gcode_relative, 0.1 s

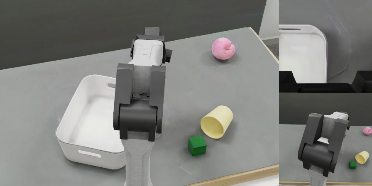R 261 -205 101, 26 -11 -96, -75 -64 -13, 38. Camera -399 288 971, 58 -43 -70, -60 -80 0

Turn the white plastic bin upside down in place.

G91 G1 X0.5 Y0.1 Z-2.4 A0.1 B0.4 C-0.1 S37.6
